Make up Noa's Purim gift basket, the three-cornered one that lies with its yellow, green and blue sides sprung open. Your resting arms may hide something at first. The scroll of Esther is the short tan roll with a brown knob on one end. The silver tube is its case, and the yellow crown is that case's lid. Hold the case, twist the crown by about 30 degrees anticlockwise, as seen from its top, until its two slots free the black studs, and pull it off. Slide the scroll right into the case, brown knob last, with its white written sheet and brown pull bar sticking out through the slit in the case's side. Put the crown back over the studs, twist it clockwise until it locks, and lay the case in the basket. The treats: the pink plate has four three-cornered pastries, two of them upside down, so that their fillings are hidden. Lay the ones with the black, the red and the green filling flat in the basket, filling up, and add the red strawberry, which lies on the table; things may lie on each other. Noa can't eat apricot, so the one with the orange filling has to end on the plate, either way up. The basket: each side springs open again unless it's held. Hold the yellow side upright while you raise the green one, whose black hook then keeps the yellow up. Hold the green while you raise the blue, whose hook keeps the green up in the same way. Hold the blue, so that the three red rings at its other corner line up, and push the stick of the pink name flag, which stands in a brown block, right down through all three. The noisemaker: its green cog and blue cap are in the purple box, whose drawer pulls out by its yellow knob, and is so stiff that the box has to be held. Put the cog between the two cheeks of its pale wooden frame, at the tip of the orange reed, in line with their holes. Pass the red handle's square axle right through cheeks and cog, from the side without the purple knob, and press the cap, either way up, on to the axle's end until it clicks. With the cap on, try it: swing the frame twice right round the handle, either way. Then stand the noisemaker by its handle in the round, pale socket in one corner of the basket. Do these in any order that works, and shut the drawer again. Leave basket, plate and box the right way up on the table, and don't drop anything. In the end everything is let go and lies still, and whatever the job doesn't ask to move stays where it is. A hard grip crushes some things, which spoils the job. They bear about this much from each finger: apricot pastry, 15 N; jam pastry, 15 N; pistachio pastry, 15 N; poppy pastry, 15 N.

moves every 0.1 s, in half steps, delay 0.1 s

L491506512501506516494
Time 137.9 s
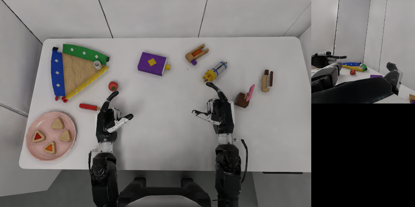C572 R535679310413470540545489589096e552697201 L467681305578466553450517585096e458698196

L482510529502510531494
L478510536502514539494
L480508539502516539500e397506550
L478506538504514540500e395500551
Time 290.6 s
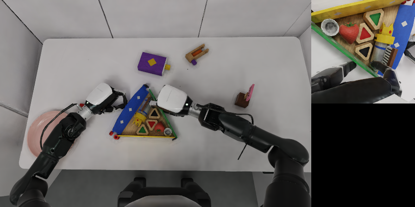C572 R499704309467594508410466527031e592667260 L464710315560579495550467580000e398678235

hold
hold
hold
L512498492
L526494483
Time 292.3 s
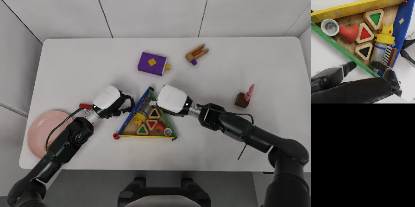C572 R499704309467594508410466527031e592667260 L472705310560580497550466580000e397678234

L508504491e498498502
L508504491
L508506491
L508506491
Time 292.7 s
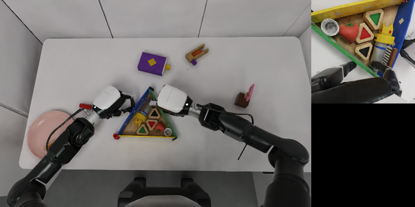C572 R499704309467594508410466527030e592667260 L472705310559580498549466580000e397678234

L508506493
L506504493
L506504493
L505502497
hold
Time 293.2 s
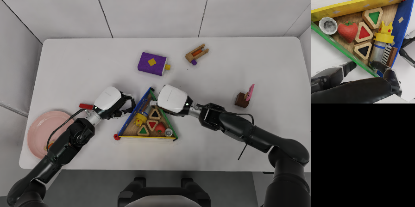C572 R499704309467594508410466527030e593667260 L473705310559581497550467580000e397678234

hold
R511452508504500501505
R523404517508500502505
R561412521511506494500
R597454523512512484500 L495498503
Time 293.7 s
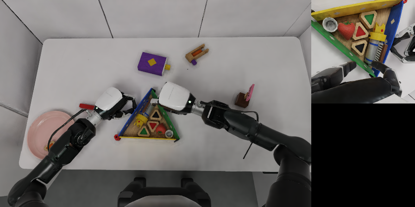C572 R501694309466593510410465526030e597663261 L474706309559580496550467580000e397678234

R619484517510514480500 L495498503
R618486513514512482500 L495498503
R618480513516512483500 L495498503
R618480513516512483500 L495498503
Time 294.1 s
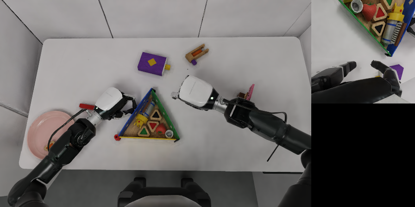C572 R522689313478595520409472530030e610653255 L474706309559580496550467580000e397678234

R618482513516512483500 L495498503
R618482511514512482500 L498498502
R622484513514512481500
R623484516514514481500
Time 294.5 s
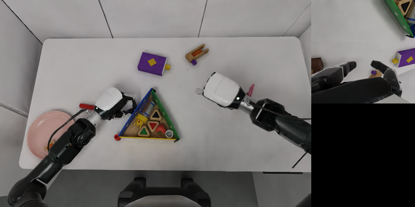C572 R543684315489594532409478534030e621643246 L474706309559580496550467580000e397678234

R619486515514514482500
R618486513512514482500
R608488511510512484505
R600490509512512484505
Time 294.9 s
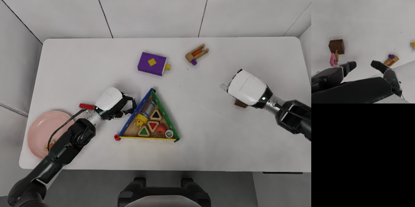C572 R564681318502591541409484539030e627634238 L474706309559580496550467580000e397678234

R584498510509510486500
R570508509506510489500e510476484
R548520506504508493500
R535532499501504494500
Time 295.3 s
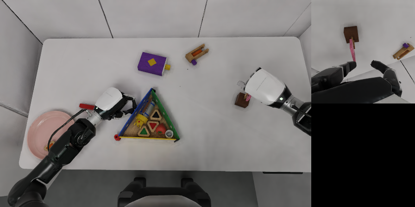C572 R578680320511588546411488543030e630629233 L474706309559580496550467580000e397678234

R523528499
R520526500501502496500
R512516501
R508510500
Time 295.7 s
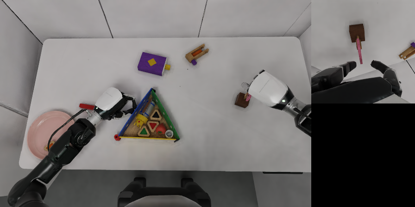C572 R582683320513587547411489544031e630629233 L474706309559580496550467580000e397678234

R504506499
R504504499
R504504499
R504504501
R504504501
R504502501
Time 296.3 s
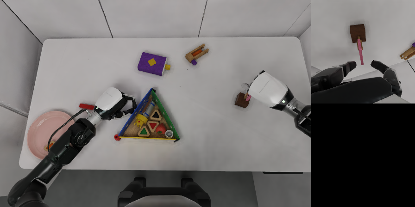C572 R582684320513587548411490544031e630629233 L474706309559580496550467580000e397678234

hold
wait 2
R502512498
R503522496
R501526496
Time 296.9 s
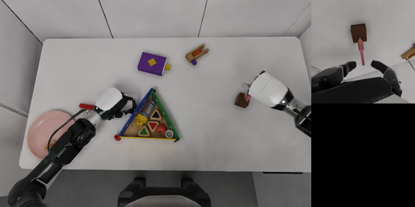C572 R583685320514587548411490544031e630630233 L474706309559580496550467580000e397678234

R498520498
R500514500
R500512500
R500514500
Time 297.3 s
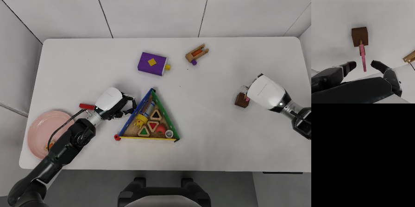C572 R583689319514587547411490545031e629632233 L474706309559580496550467580000e397678234

R498516500
R498514502
R498508502500500500467
R498502502500502500467
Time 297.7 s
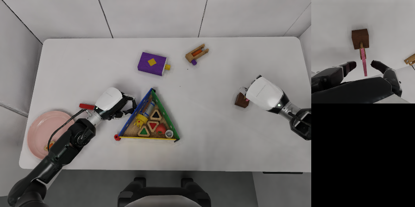C572 R583692319514587547411490545021e629634233 L474706309559580496550467580000e397678234

R498498500500500500493
hold
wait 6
R499480504
R498462508
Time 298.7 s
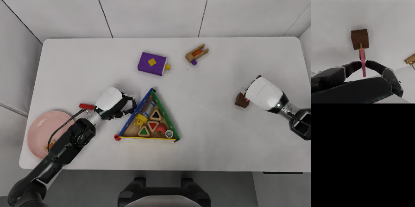C572 R583692319514587547411490545005e629634233 L474706309559580496550467580000e397678234

R499442506
R499428506502498500500
R482424500502492500500
R466424495502488500500
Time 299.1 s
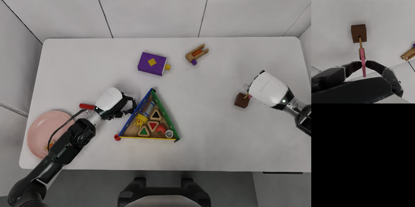C572 R582683319513588546411490544005e630628233 L474706309559580496550467580000e397678234

R428454481500478498500
R403482473499470496500
R386494470496464497500
R384494469496464499500e481506551
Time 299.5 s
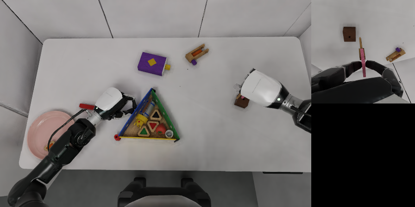C572 R569675316508588547405492531005e630625236 L474706309559580496550467580000e397678234

R385488474500466500500e478502557
R387488474500466498500
R385488472500466500500
R383488471500466502500
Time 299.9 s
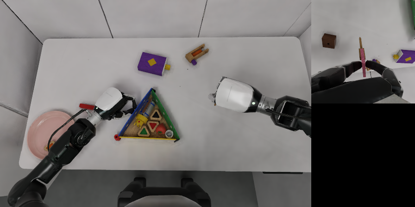C572 R547674310498589546401493509005e625627246 L474706309559580496550467580000e397678234

R386490470500470500500e458504573
R386490470500472500500e451500578
R386490470502474500500
R385490472502478502500
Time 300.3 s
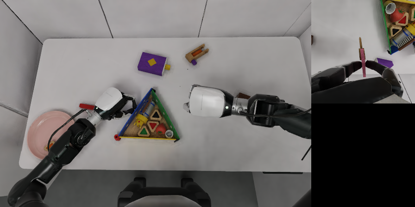C572 R526673304490589544401494489005e617630259 L474706309559580496550467580000e397678234

R386492468502480502500
R387494466502480502500e426510572
R385494463502480502500e418508569
R389496466502482500500
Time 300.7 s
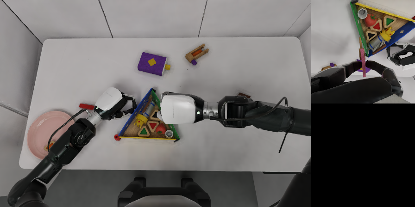C572 R505673298483589543403493477005e604634272 L474706309559580496550467580000e397678234

R387498466502484502500
R388500468502484502500
R392500469502486502500
R396498470502486502500
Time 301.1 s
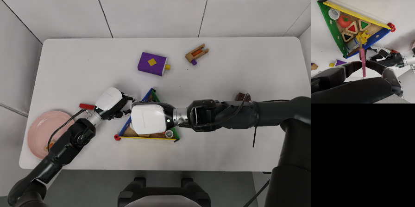C572 R484672291478588541406492466005e587638282 L474706309559580496550467580000e397678234

R402498469500486502500
R410498473502488502500
R427506478502490500500
R443514480500490500500
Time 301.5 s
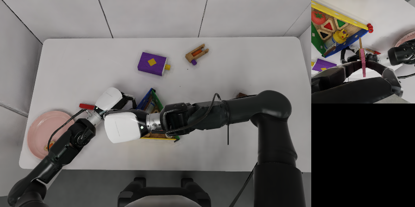C572 R466672286472588539410490458005e570641287 L474706309559580496550467580000e397678234

R462524488500494500500
R473530490
R481528492498498500500
R483526492498496500500e484504501
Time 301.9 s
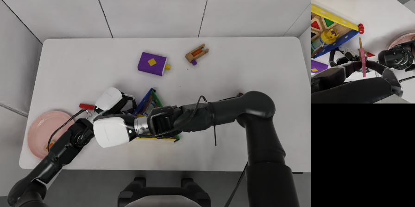C572 R459676283471588539411491455005e563643288 L474706309559580496550467580000e397678234

R490514498e489496504
R496506501
R497498504
R497498504
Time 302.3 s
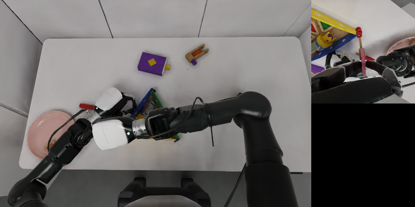C572 R457679282471588538412491454005e561644288 L474706309559580496550467580000e397678234

hold
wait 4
R502510500
R504520501500502502500
R504524501
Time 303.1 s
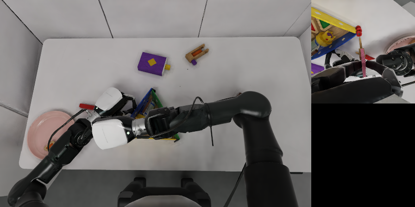C572 R457679283470587539412490454005e561644288 L474706309559580496550467580000e397678234

R504518499
R502514498
R502514498
R502516498
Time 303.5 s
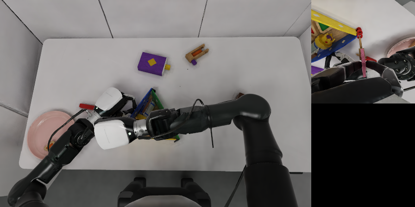C572 R457682283470587538412490454005e561646287 L474706309559580496550467580000e397678234

R500516498
R500516498
R500512498
R500508498
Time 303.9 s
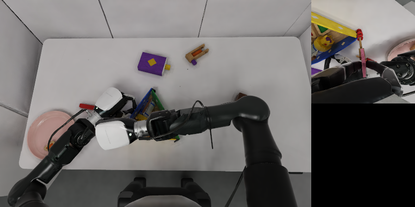C572 R457685283470587538412490454005e561648286 L474706309559580496550467580000e397678234

hold
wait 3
R502500511485500501500
R502498521471500502500
R504506519480502500500
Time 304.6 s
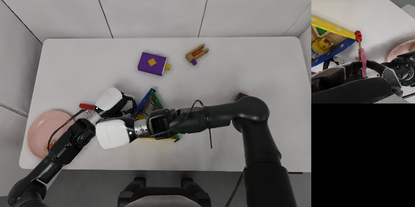C572 R457686283469590531412486455005e561648286 L474706309559580496550467580000e397678234

R503514515492502498500
R503512505e496484507
R504512501e498482508
R503510495504500499500
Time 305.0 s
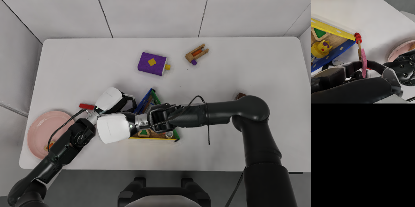C572 R457687284469592525412482457005e561647287 L474706309559580496550467580000e397678234

R502508492504498499500
R501508488517500497500
R501508486529500498500
R503508486517500497500
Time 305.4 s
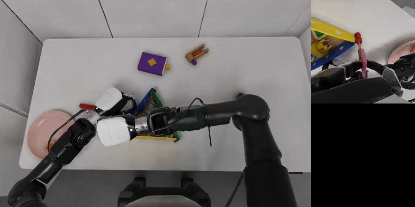C572 R457688284469589534412487455005e561647287 L474706309559580496550467580000e397678234

R504506493
R502504498
R504504501
R504504501
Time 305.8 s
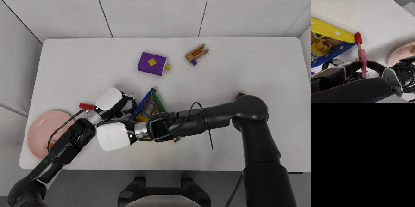C572 R457689283469587538412489454005e560647287 L474706309559580496550467580000e397678234

R502502500
hold
hold
hold
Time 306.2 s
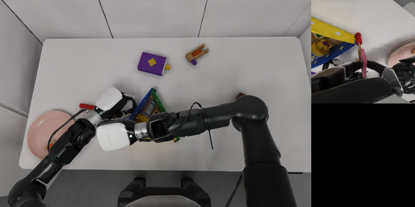C572 R457689282470588538412489455005e560647287 L474706309559580496550467580000e397678234

R502506502
R501512504
R500514502
R500516500
R500514500
R500512502
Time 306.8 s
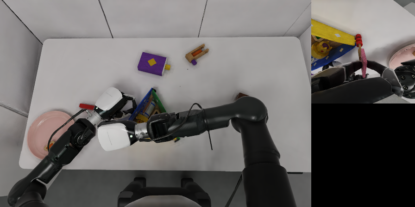C572 R457691283470588538411489455005e560648286 L474706309559580496550467580000e397678234

R500508502
hold
hold
hold
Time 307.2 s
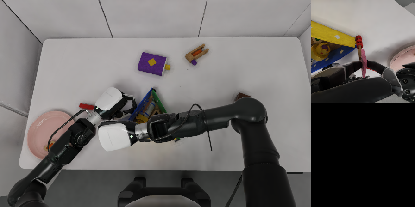C572 R457693283471588537411489455005e560649286 L474706309559580496550467580000e397678234

hold
hold
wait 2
R500498500502500500538
R500498500502500500538
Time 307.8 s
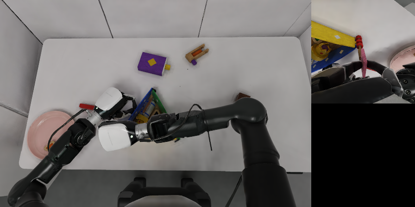C572 R457693283470588538411489455009e560649286 L474706309559580496550467580000e397678234

R498498500500500502522
R498498498500500502506
hold
hold
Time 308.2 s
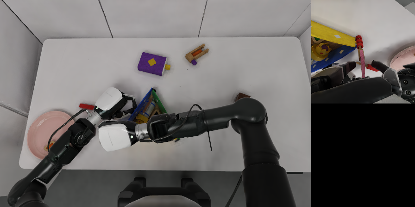C572 R457693283470588538411490455032e560649286 L474706309559580496550467580000e397678234

hold
R500470502
R498442502502498502500
R499430504
R503434507500502500500
R503462507
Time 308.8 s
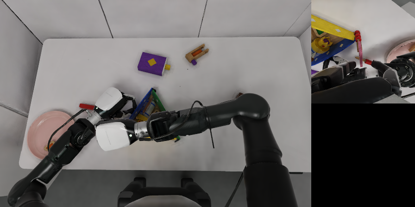C572 R457685282470588537412489454032e561645288 L474706309559580496550467580000e397678234

R499482504
R500496502
hold
hold
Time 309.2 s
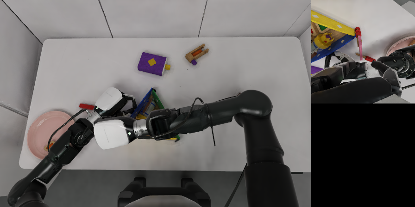C572 R457681283470587538412489455032e561642289 L474706309559580496550467580000e397678234

R520490523489512502500 L493452513504502499500
R538480545479524504500 L488402526508502500500
R548472565476532507500 L491418561496494511500
R548472565476532507500 L500458588481486521500
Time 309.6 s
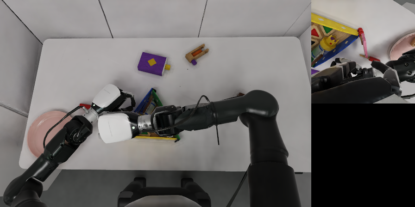C572 R462679287472591531408484464032e566642288 L473698311559581495551469580000e396675238

R546476565476532507500 L511478602478486526500
R545480567478534508500 L524474609482488525500
R544488564478534508500 L526468612487488524514e574460616
R543494560478532510500 L526468610487488524509e582456607
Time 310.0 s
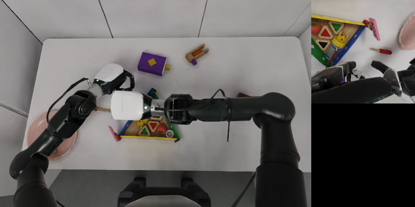C572 R470674298473594521404475488032e575642286 L472696329544589487546491589001e402668256

R539500555479532512500 L531472596488490520512
R536504553479534512500 L530474590492490519511
R533512548479532514500e519550469 L527484577496490518519
R531518547479532514500e515558466 L525490567498490518516e577474551
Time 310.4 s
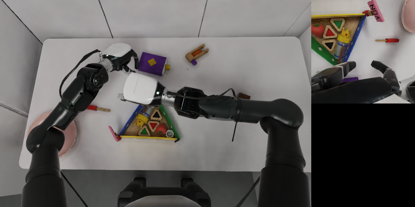C572 R477674308470594513406468513032e580646282 L476693347532593482539504592014e416660272

R529526545476534515500 L525496554501492515527e572488536
R526528542476534515500 L534500544503494507522
R524528540479532514500 L534506532507496508533
R526526542481532514500 L529510527509496508526
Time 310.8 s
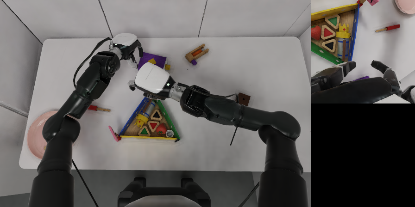C572 R483679317463593506415464538032e582655276 L479694357523596485532507594046e428657279

R527524545480532516500e489558463 L528512522509498508535
R527526545478534516500e484562460 L524516523510496510526e553516501
R528528543476534515505 L518536520509496508517e555528493
R528528541477534513505 L527562510504498501509
